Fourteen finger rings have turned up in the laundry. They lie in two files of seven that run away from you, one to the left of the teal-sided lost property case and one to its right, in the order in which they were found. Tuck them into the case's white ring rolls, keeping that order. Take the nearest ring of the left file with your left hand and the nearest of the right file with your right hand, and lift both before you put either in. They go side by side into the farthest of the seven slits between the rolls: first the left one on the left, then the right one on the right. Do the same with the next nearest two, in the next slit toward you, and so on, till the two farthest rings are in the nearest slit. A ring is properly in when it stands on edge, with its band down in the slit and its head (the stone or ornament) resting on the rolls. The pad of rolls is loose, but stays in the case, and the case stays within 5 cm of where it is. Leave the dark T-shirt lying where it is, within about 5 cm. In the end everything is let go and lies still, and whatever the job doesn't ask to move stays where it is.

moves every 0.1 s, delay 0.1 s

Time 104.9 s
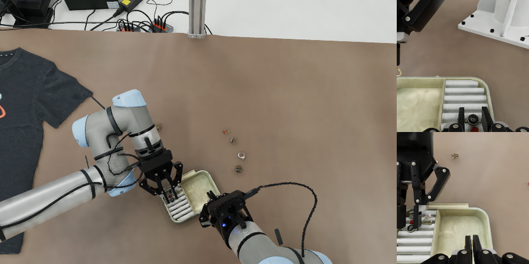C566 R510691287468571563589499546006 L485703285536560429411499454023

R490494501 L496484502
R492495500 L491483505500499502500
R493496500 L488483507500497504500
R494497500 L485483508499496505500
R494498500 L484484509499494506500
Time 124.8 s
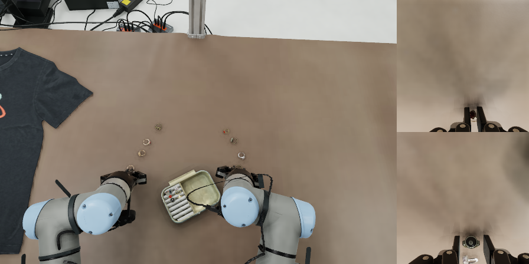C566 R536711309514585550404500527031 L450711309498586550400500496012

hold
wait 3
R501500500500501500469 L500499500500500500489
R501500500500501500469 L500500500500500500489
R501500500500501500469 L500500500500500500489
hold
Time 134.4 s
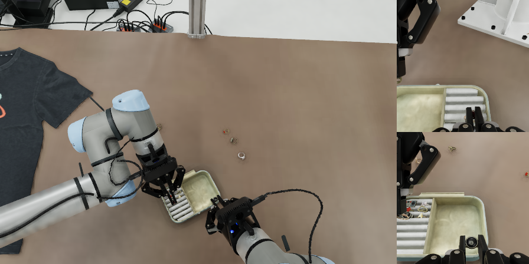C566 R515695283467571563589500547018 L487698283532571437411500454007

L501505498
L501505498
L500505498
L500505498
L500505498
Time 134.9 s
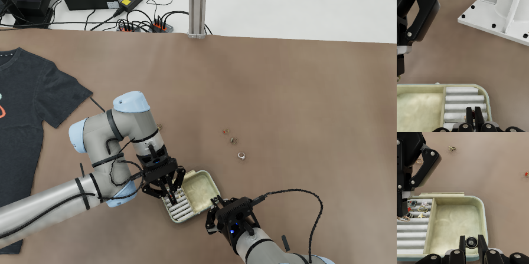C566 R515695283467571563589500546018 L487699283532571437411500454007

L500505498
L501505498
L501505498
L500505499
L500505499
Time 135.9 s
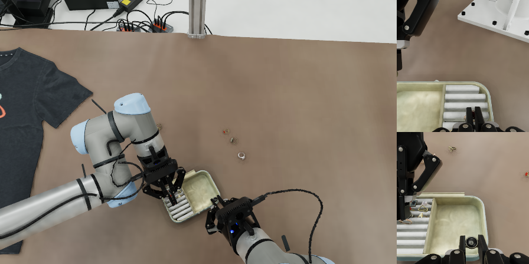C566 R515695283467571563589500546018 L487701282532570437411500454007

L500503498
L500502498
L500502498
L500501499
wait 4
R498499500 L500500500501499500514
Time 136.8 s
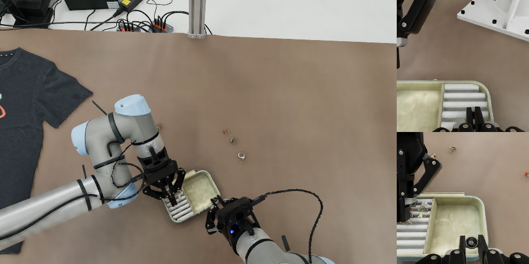C566 R515695283467571563589500546018 L487702282532570437411500454007

R496497500 L500500500501499500506
R492494500 L500500500501499500506
R489491500 L500500500500500500506
R488490500 L498494501500500500505
R487490500 L498489502500500500495
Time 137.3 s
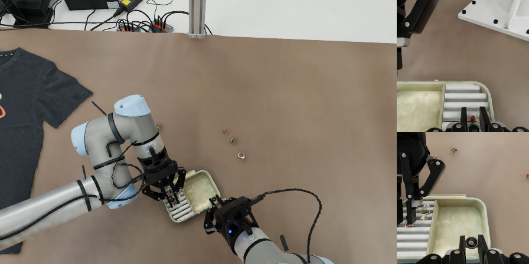C566 R513694283467571563589500546018 L487702282533571437411500454013

R488491500 L497485503
R490493500 L494482507501499501514
R493495500 L492482510502498503514
R494497500 L490482513503497504514
R495498500 L489483515504497504514
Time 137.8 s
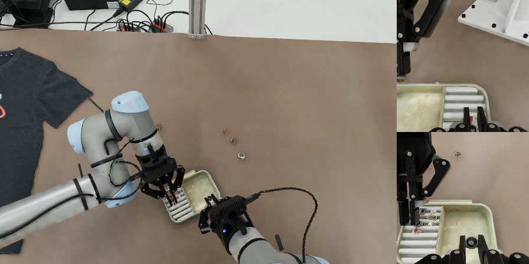C566 R510692283467571563589500547018 L486698283532571438412500453015

R496498500 L488483516505496504508
R496499500 L487484516505496504500
R497499500 L489486514504497504500
R497499500 L489487514504497504500
R497500500 L489487514504497504500
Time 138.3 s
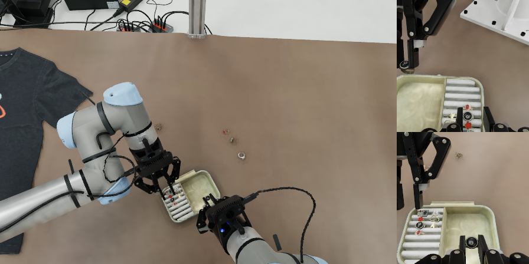C566 R509691283467571563589500547018 L483693287531576443413498450027

R497500500 L488486515505497504500
R496500500 L487485516506497503500
R496500500 L486485517506496504500
R496501500 L486485517506496504500
R497501500 L489488514505497503500
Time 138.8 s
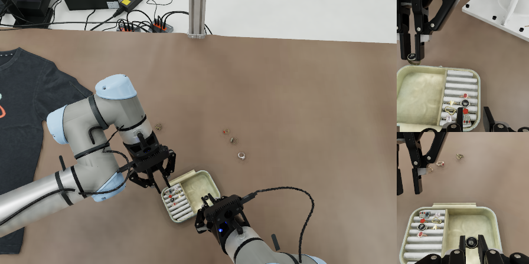C566 R508690284467571563589500547018 L479689291530580448415498447027

R496502500 L489490515508496504500
R494502500 L488491516512496505500
R495502500 L490493513511497504500
R496502500 L493495510508497503500
R498502500 L495497506505498502500
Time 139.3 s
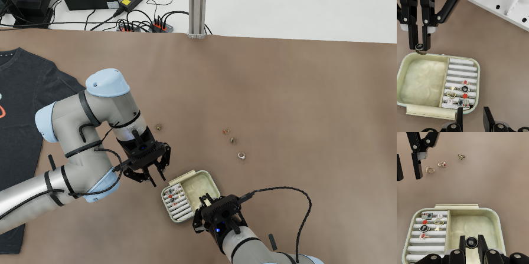C566 R507691284467571563589500547018 L476686295529586457417499444027

L498499503503499501500
L498500502
L499500501
hold
hold
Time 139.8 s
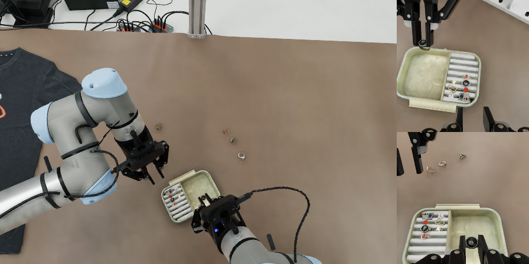C566 R506691284467571563589500546018 L476685296528587460418500443027

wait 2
R498501500 L497503504504494503500
R496502500 L495506507508488506500
R494503500 L492509511516488506500
R492503500 L490510514522490505500
R491504500 L489511516526498502500
R490504500 L489511517528505500500
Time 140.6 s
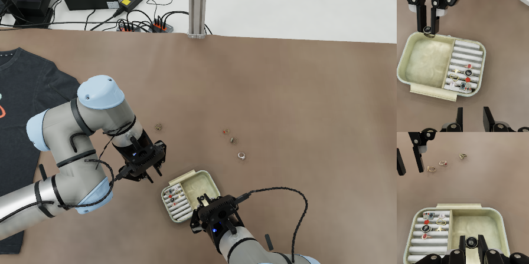C566 R505692284467571563589500546018 L473688299526593475423504436027

R490504500 L489511517527511499500
R490504500 L489510517527516499500
R490504501 L489510516525520500500
R490504501 L489510516524522500500
R490504501 L489511516522524501500
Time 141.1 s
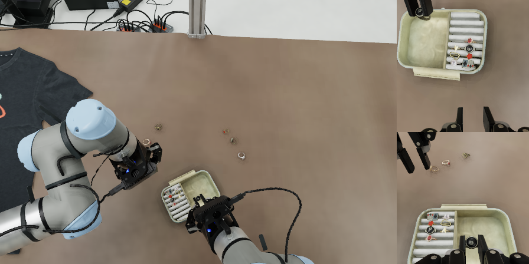C566 R502693284467571563589500546018 L470691304525597498415521452027

R490504501 L489511516521526501500
R490504500 L489511516520527501500
R490504500 L489511515519528502500
R490504500 L489511515518528502500
R490504500 L489511515517528503500
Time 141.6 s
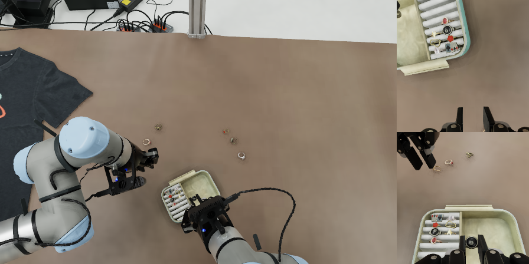C566 R499695284467571563589500546018 L466695308525596511405527482027

R490504500 L489512515516529503500
R490504501 L488512515516529503500
R490504501 L488512515515529504500
R491504501 L488512515515529504500
R493503500 L491509512511522503500
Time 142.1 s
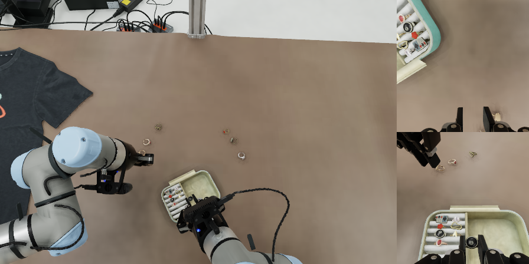C566 R497696284467571563589500546018 L463698313527594519404524515027

R493503500 L492508511510521503500
R493502500 L492508510510520503500
R493502500 L493507510509518503500
R493502500 L492507511509518503500
R494502500 L493507510509517503500
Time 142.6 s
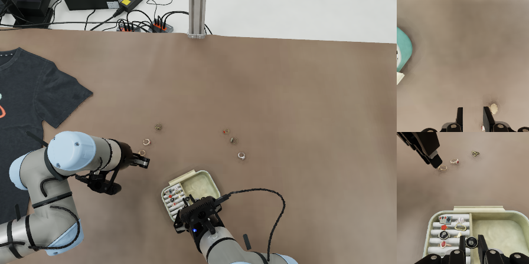C566 R495697284467571563589500546018 L461701316528593523409518538027

R494502500 L493506510508516503500
R495502501 L493506509507515503500
R495502501 L494505509507514503500
R495501501 L494505508506512502500
R496501500 L495504508506511502500
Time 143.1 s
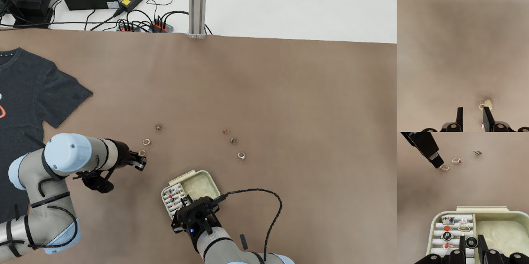C566 R493698284467571563589500546018 L459703318529592526416512554027

R496501500 L495504507505510502500
R496501500 L495503507504509502500
R496501500 L496503506504509502500
R497500500 L496502505503507501500
R497500500 L497502505503506501500
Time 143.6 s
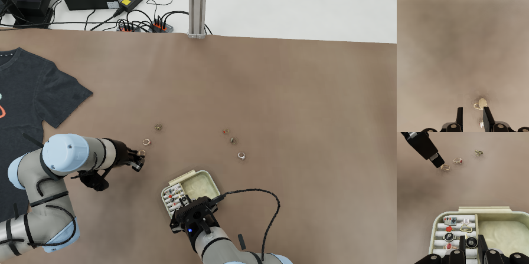C566 R493698284467571563589500546018 L458704319530592527422507562027

R497500500 L497502505503506501500
R497500500 L497502505503506501500
R498500500 L497502505503506501500
R498500501 L497502505503505501500
R498500501 L497502504503505501500
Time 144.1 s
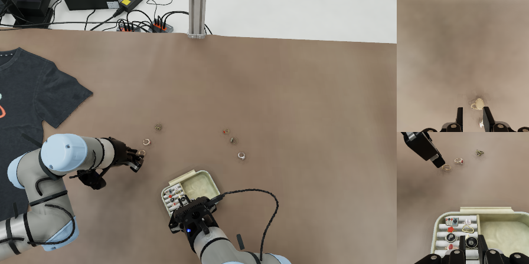C566 R492698284467571563589500546018 L457704320531591527426505567027

R498501501 L497502504503505501500
R498501501 L497502504503505501500
L497502504503505501500
R499501500 L497502505502506501500
R499500500 L497502505502505501500
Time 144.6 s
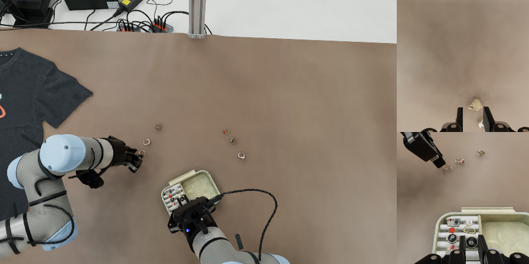C566 R491699284467571563589500546018 L456705321531591528430502571027

L498501504502504501500
L499500503
L499500502
L499499502
hold
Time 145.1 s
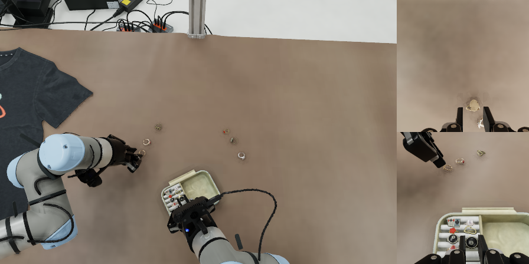C566 R491699284467571563589500546018 L456705322531590529432500574027

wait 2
R500501500
R500502500
R500503501
R500504501
R499504501
R499504501
R500504501
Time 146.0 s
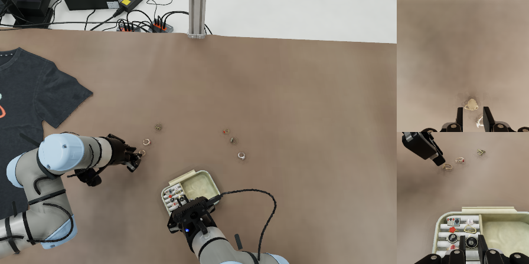C566 R491700284467571563589500546018 L456705322531590529432500574027

R500504501
R500504501
R500504501
R500504501
R500504501
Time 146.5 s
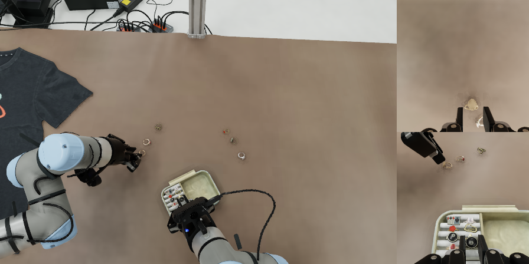C566 R491701284467571563589500547018 L456705322531590529432500574027

R500504501
R500504501
R500504501
R500504500
R500504500
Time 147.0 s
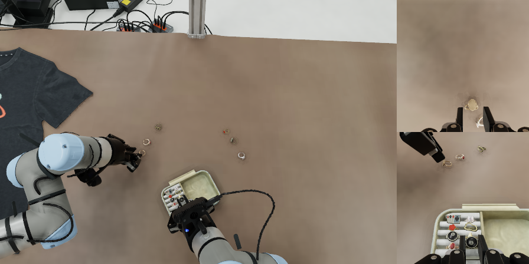C566 R491702284467571563589500547018 L456705322531590529432500574027

R500504500
R500504500
R500503500
hold
hold
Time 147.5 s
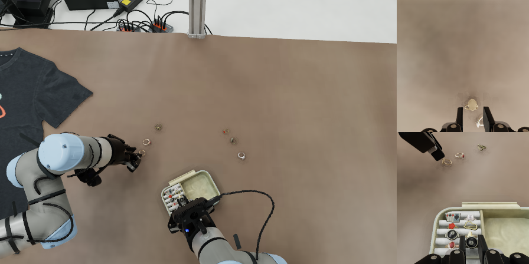C566 R491703284467571563589500547018 L456705322531590529432500574027

hold
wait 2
R500500500500499500514
R500500500500499500506
R500500500500499500506
R500500500500499500506
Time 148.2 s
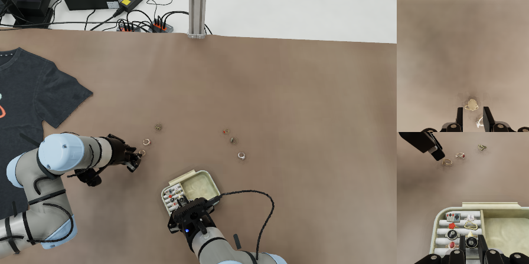C566 R491703284467571562588500547020 L456705322531590529432500574027

hold
hold
R502500501
hold
hold
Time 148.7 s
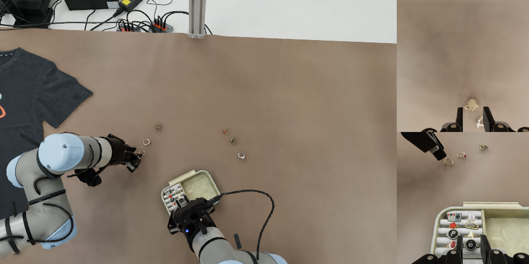C566 R491703284466571562588500548024 L456705322531590529432500574027

hold
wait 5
R500493501
R501486501
R510476508502495494500
R520468515504489489500
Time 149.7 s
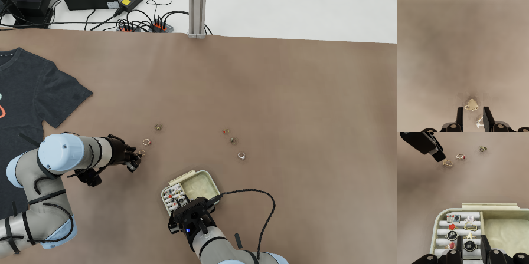C566 R491701284466571562588500548024 L456705322531590529432500574027

R531462522506483484500
R538457527507479481500
R542457529508477479500
R544457530508476478500
R537466526508476478500
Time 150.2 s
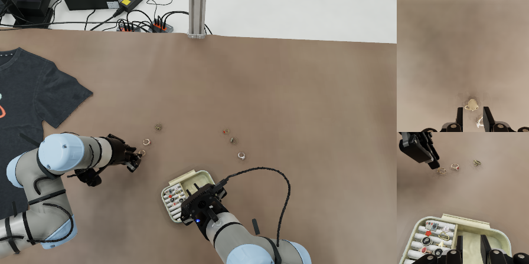C566 R501689292467572561576481563024 L456705322531590529432500574027

R531474521508476478500
R525483517508475478500
R521489514508475478500
R519495513507475478500
R518498512507475479500
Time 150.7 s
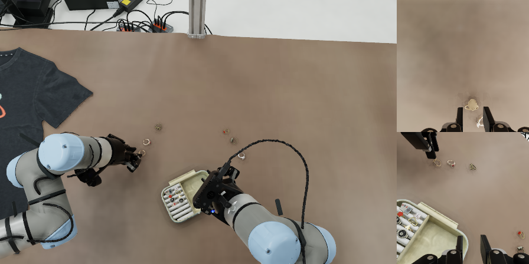C566 R510682298469574559551461577024 L456705322531590529432500574027

R517502512507475479500
R516505511507474479500
R516508511507474479500
R515510510507474479500
R516512510507474479500
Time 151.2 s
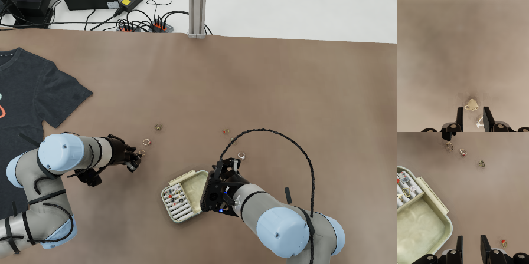C566 R514683301470577557519447582024 L456705322531590529432500574027

R516514510507474479500
R516514510507474479500
R515514510507473479500
R515514510507473480500
R515514510507473480500
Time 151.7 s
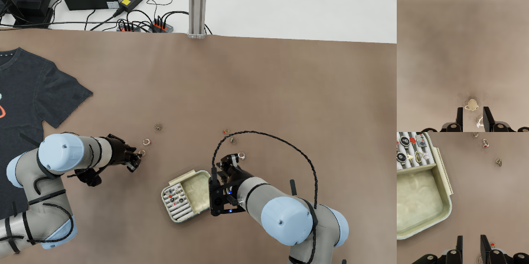C566 R519686304471579555485440579024 L456705322531590529432500574027

R515514510507473480500
R515514510507473480500
R515514510506473480500
R515514510506473481500
R515514510506473481500
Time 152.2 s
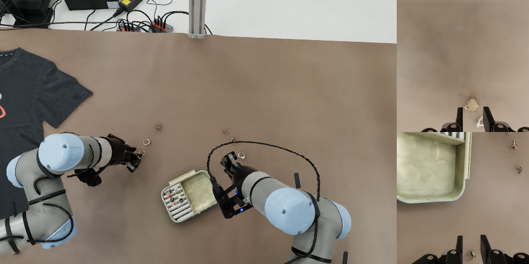C566 R523690307473581553452441565024 L456705322531590529432500574027

R515514510506473481500
R515514510506472481500
R515514510506472481500
R515514510506472481500
R515514510506472481500
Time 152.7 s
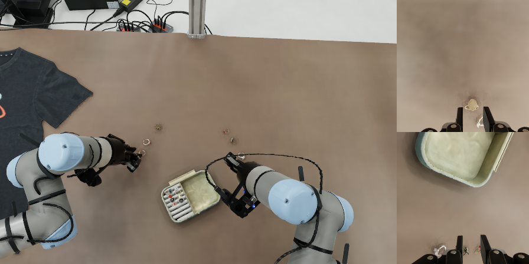C566 R527694310474582550425450544024 L456705322531590529432500574027

R515514510506472482500
R515514510506472482500
R515514510505472482500
R515514510505472482500
R512511508504478486500
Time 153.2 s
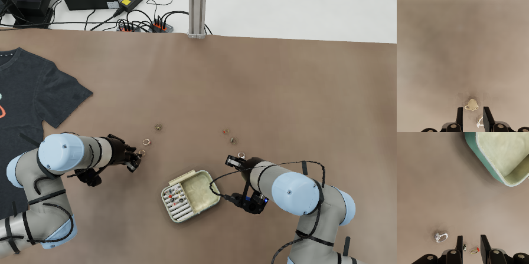C566 R531697313475584548408464516024 L456705322531590529432500574027

R511511507504479487500
R510510507503481488500
R509509506503482489500
R509509506503483490500
R508508506503483490500
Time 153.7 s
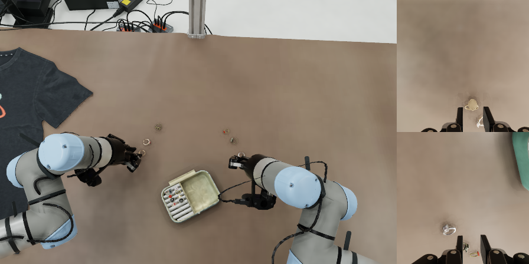C566 R535700315477586546403476495024 L456705322531590529432500574027

R508508506503484491500
R508507506502485491500
R507507505502487492500
R506506505502488493500
R505506504502489494500
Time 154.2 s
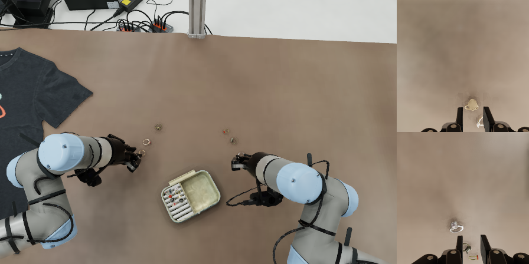C566 R537702317477586545403485479024 L456705322531590529432500574027

R505506504502489494500
R505505503501490495500
R504505503501491495500
R504504503501493496500
R503504502501494496500
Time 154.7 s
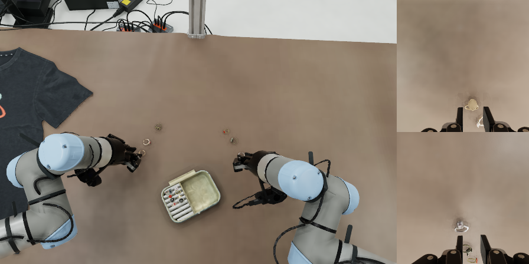C566 R538703318478587544405491469024 L456705322531590529432500574027

R503504502501494496500
R503503502501494497500
R503504502501494497500
R503504502501494497500
R503504502501494497500
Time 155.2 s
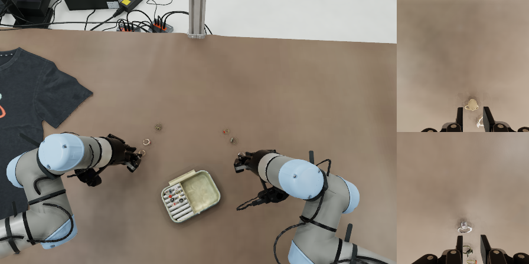C566 R539704319478587544407495464024 L456705322531590529432500574027

R504504502501494496500
R504504503501494496500
R504504503500494496500
R504504503500494496500
R503503502500496497500
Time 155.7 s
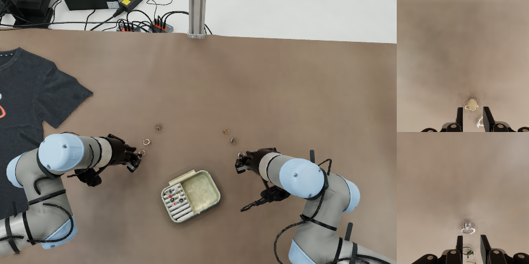C566 R540705319478587543409498458024 L456705322531590529432500574027

R502502501500497498500
R501502501
hold
hold
hold
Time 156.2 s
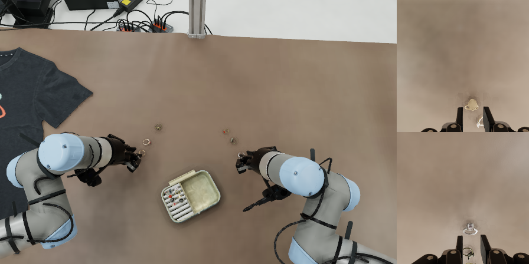C566 R540705320479588543410500456024 L456705322531590529432500574027

hold
hold
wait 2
R500502499500500500488 L500503500500502500489
R501505498500499500488 L499506500500504500489
R501507498500499500488 L499508500500506500489
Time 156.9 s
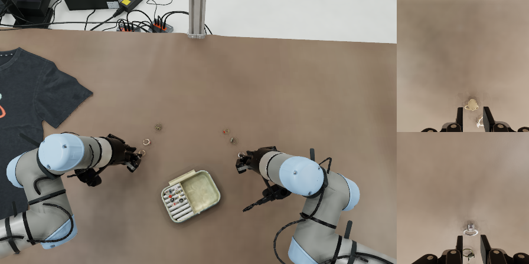C566 R540706320479588543411500455024 L456706322532590529433500574027

R501509497 L498509500500507500490
R501510496 L498508501500507500494
R501509496 L498508501500507499500
R501508497 L498506501500506499500
R501507497 L499506501500504499500
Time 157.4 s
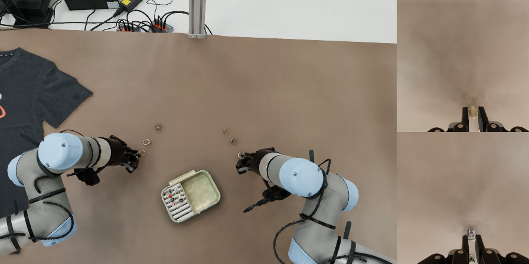C566 R541708319478588543411500455012 L455708322534590526438500579015

R501507498 L499505501
R500507498 L500505501
R500506498 L500504501
R500506498 L500504501
R499505499 L500504501
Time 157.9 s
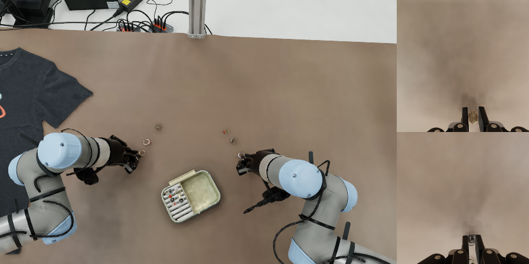C566 R541710319478588543411500455012 L455710322535590526440500580016

R499505499 L500504500
R499505499 L500504500
R499504499 L501503500
R498503500 L502502501
R498502501 L503501502
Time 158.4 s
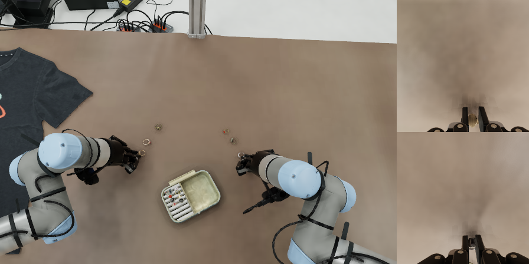C566 R541711319478588543411500455012 L455711322535590526440500580016

R498501502 L503501502
R498501502 L504501502
R498500503 L504500502
R498500502 L503500502
R499500502 L502500502
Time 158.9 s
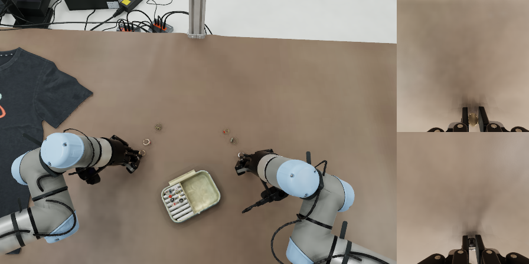C566 R540711320478588543411500455012 L456711322535590526440501580016

hold
hold
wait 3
R500500500500499500488 L500500500500500501485
R500500500500499500488 L500500500500500501485
R500500500500499500488 L500500500500500500485
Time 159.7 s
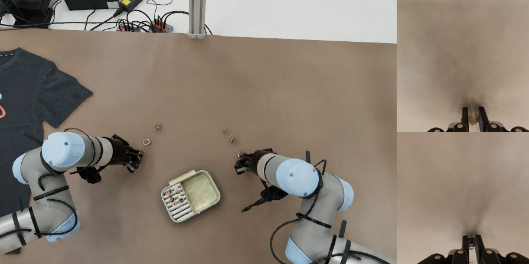C566 R540711320478588543411500454012 L456711323535590526440500580016

hold
R500500499500500500492 L500500499500500500488
R500500499500500500492 L500500499500500500488
R500500499500500500492 L500500499500500500488
R500500500
R500500500
R500500500
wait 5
R500496500 L500495500
R500492500 L500490500
R498486496499507504492 L504483495497495499490
R495481492498514508492 L508477490495490498490
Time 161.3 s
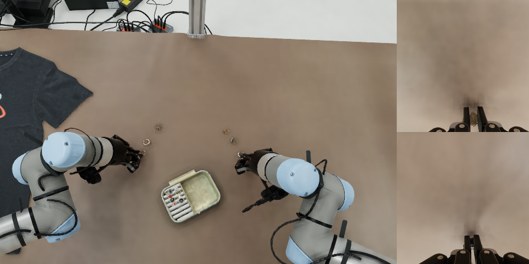C566 R540710320478588542411500454008 L457710322534590525440500580013

R491475485497521512492 L514471482493486498490
R487472479496526514492 L519467476492483497490
R483470472495528516492 L523466469491481497490
R481468469495529517492 L525464466490480497490
R481468468495529517492 L526465466490480497490
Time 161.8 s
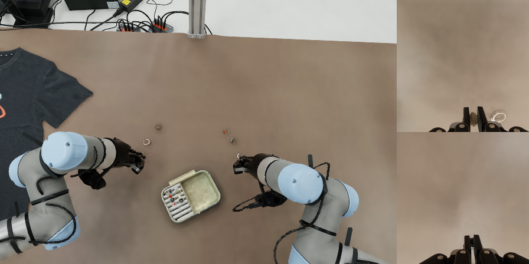C566 R537703315477587544404488474008 L461702317533591524429507570013

R481469467495529517492 L526465466490480497490
R484474473495529517492 L522472472490480497490
R487480478495528517492 L518478477490480497490
R489485483495528518492 L514484482489480497490
R491489486494528518492 L512488485489480497490
